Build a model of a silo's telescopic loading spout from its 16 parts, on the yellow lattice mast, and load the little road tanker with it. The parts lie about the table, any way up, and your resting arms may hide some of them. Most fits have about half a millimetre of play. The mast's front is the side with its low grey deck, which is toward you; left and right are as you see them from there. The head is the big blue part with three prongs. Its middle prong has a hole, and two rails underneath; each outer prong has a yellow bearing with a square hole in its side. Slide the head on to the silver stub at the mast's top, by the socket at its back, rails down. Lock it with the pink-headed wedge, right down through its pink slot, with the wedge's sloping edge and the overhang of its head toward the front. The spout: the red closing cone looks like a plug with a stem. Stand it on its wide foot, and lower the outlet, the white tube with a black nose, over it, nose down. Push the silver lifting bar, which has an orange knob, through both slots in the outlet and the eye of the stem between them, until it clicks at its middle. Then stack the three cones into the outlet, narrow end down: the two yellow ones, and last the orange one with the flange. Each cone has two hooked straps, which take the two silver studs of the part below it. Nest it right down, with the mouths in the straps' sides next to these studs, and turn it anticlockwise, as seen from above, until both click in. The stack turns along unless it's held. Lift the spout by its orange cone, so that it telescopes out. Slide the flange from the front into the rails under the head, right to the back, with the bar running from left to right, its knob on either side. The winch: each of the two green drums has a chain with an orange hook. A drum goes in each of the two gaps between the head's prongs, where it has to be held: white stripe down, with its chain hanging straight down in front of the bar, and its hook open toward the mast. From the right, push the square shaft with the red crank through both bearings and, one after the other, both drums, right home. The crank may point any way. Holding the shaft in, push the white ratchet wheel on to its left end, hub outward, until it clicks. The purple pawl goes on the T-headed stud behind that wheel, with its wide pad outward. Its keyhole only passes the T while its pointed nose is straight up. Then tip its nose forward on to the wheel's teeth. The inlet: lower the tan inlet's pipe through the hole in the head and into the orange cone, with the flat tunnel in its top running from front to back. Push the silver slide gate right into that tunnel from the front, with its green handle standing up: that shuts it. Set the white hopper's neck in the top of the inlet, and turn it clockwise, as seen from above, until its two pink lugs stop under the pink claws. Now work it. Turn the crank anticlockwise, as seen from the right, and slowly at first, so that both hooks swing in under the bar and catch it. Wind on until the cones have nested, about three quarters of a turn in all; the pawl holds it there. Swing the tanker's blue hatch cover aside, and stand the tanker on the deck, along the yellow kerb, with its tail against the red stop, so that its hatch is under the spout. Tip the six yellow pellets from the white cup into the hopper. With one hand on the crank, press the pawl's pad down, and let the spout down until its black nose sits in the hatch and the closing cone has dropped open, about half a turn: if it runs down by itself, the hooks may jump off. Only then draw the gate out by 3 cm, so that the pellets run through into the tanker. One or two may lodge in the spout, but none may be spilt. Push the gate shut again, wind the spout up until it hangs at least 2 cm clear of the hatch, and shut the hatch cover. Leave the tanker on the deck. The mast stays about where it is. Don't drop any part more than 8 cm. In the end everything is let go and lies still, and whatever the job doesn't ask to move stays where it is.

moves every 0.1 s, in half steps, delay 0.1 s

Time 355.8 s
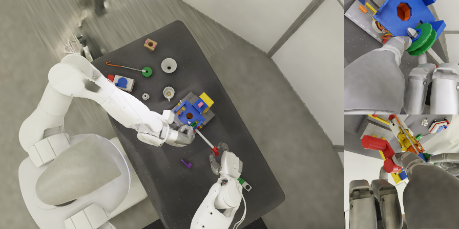C582 R545762248470587538423502436017e498713145 L517758271557563553569500427025e418685308

hold
hold
L485484486
L471468472
R497500505 L455456481494494498506
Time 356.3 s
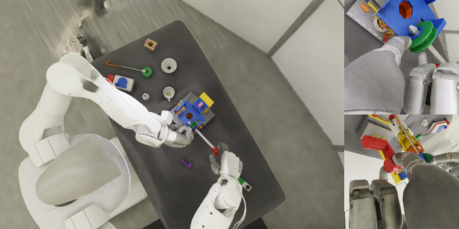C582 R545762248470587538423502436017e498713145 L515756269556563553569500427025e416684309

R493500507 L446454496487486499506
R492500509 L433478533474472500515
R492500509 L421504563465462503513
R491500511 L428532577467462507516
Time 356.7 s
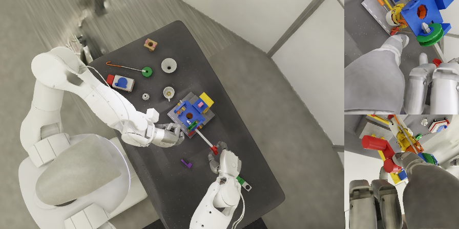C582 R544762249470587539423502436017e498713146 L502750272548571552579491439038e405684315

R491500511 L439550580470464509510
R492500509 L444562578472466510512
R492500509 L449566579475468510509
R491500511 L454570578477468509511
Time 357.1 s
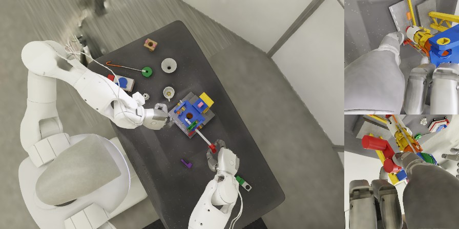C582 R542762251470587538423502436017e498713146 L489761289530584545592486464055e391693326

R491500511 L458570580480468509508
R492500509 L461572579480470509510
R492500509 L462572580481470507507
R492500509 L464572581483470508509
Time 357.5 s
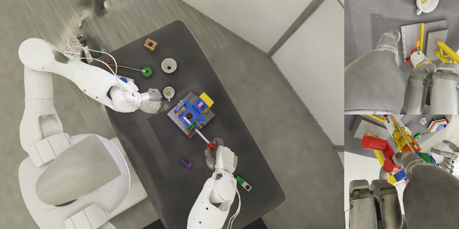C582 R540762253471587538423502436017e498712147 L480776306515591538599489488067e382702331

R491500511 L466572583486468507507
R491500511 L467572584486468507505
R492500509 L467570584487468506500
R495500504 L468568586488468504500
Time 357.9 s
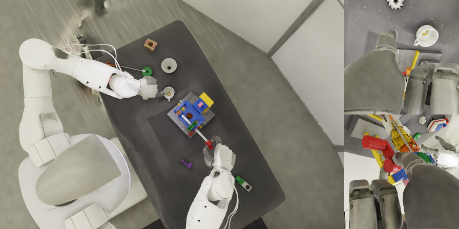C582 R538762255471587538423502436017e498712147 L473791324502596529599494513075e376709333

L471566589488468504500
L473564590489466502500
L473562592490466501500
L476556596491464499500
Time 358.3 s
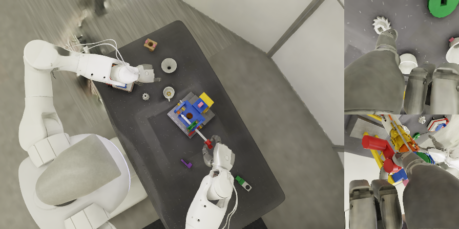C582 R538762256471587538423502436017e498712148 L467805343494598520593498537075e375714334

L477552597491464499500
L487530556496480500500
L495508511
hold
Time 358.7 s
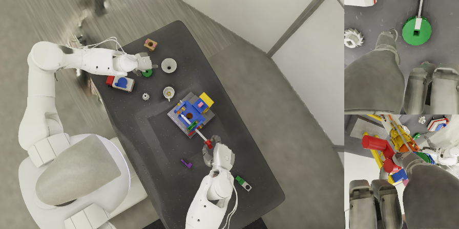C582 R538762256471587539423502436017e498712148 L463813358490598514584500554075e378717334

hold
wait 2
L502510501
L501518503
L498520503
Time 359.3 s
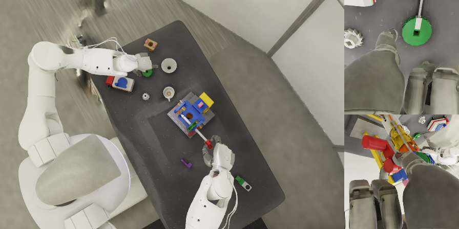C582 R538762256471587539423502436017e498712148 L463814358491598515584500554075e378718334

L496518502
L497516501
L499514502
L499510502500502500500
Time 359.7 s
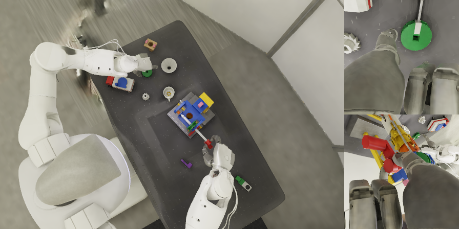C582 R538762256471587539423502436017e498712148 L463818359491598515584500554075e379719335

L499510502
L499510502
L499510502
L499510502
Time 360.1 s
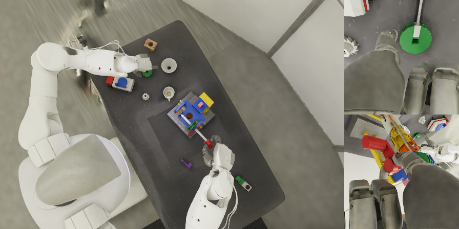C582 R538762256471587539423502436017e498712148 L462820359491598515585500553075e380720335

L500508500
L500508500
L500508500
L499508502
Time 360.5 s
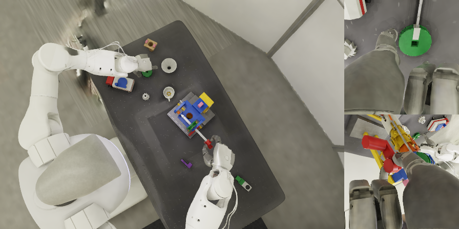C582 R538762256471587539423502436017e498712148 L462821360491598515585500553075e381720335

L499508502500502500500
L498508499
L500508500
L499508502
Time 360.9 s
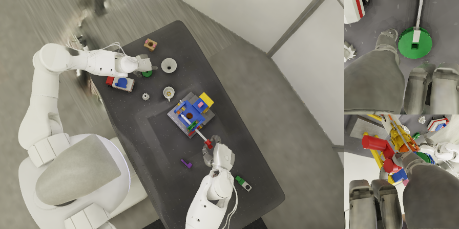C582 R538762256471587539423502436017e498712148 L462823360491598515585500553075e382721335

L499508502
L499508502
L500504500
hold
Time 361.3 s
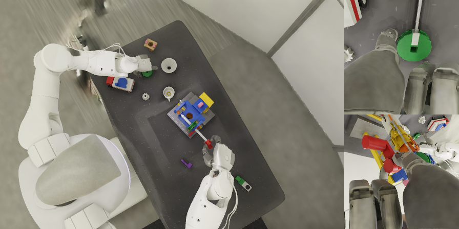C582 R538762256471587539423502436017e498712148 L462824360491598515585500553075e383722335

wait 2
L500504500499500502494
L500506500499500502494
L498508499
L497508501500500500493
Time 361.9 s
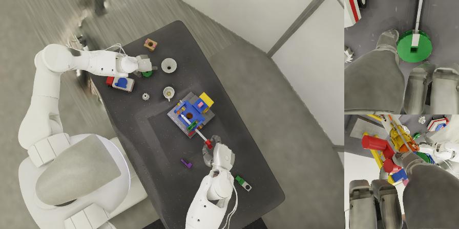C582 R538762256471587539423502436017e498712148 L462825360490598515585501553072e383722334

L499506502500500500493
L499506502
L500504500
hold
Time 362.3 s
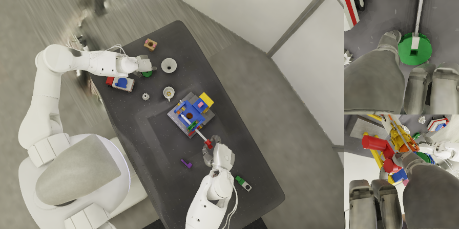C582 R538762256471587539423502436017e498712148 L462826361490598515585501553064e384722334

hold
hold
L500500500500500500460
L500500500500500500460
L500500500500500500460
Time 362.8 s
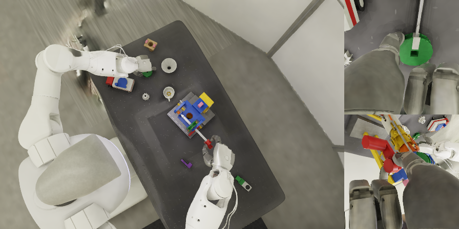C582 R538762256471587539423502436017e498712148 L462827361490598515585501553053e384723334

L500500500500500500460
L500500500500500500460
hold
hold
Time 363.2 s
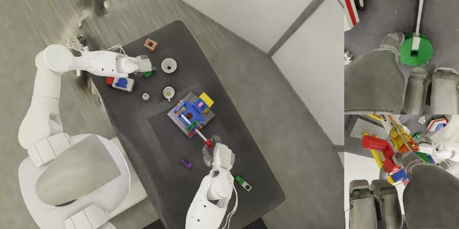C582 R538762256471587539423502436017e498712148 L462827361490598515585501553053e384723334

hold
hold
hold
hold
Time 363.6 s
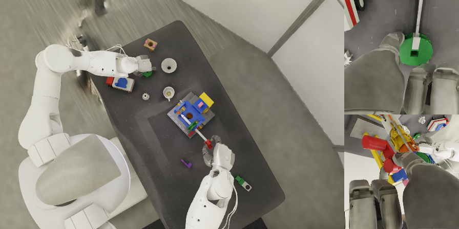C582 R538762256471587539423502436017e498712148 L462827361490598515585501553053e384723334

hold
hold
hold
hold
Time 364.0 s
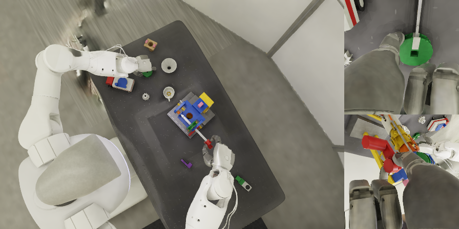C582 R538762256471587539423502436017e498712148 L462827361490598515585501553053e384723334

hold
hold
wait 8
L500472500
L500444500
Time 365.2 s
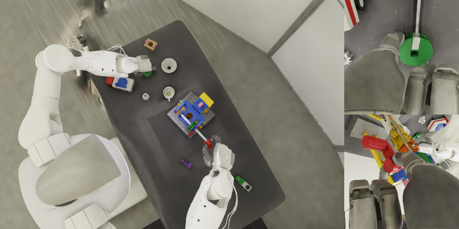C582 R538762256471587539423502436017e498712148 L462826360490598514585501552053e383722334

L501432503
L501432503
L504436493497502493490
L509438487495506490490
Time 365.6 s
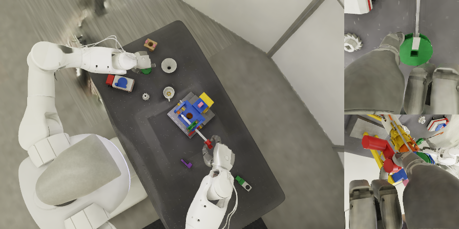C582 R538762256471587539423502436017e498712148 L462812360491599514585500552053e376717334

L511442476493508488490
L515444467491508485490
L514448464489508483490
L512448463490510482490
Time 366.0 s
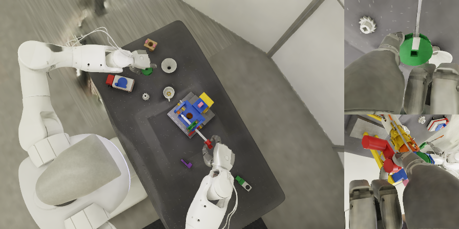C582 R538762256471587539423502436017e498712148 L465800354501600508588495547053e368716334

L512448460490510482490
L512448460490508482490
L511450457490506482490
L509452456490506482490
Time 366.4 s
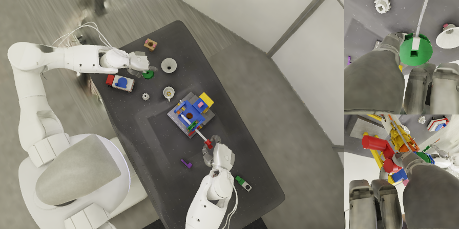C582 R538762256471587539423502436017e498712148 L467789345515599500590486542053e360716332

L509452456490508482490
L508452455490508482490
L506454454490508482490
L507454452490506482490
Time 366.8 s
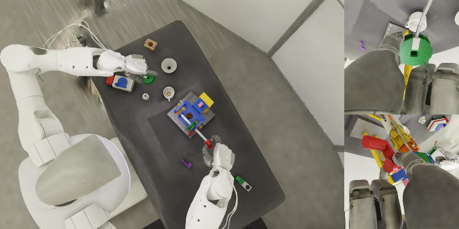C582 R538762256471587539423502436017e498712148 L469779335528596492590477538053e354718331

L510456452490506482490
L510458452491508480490
L508460451490508479490
L509460449488508478490
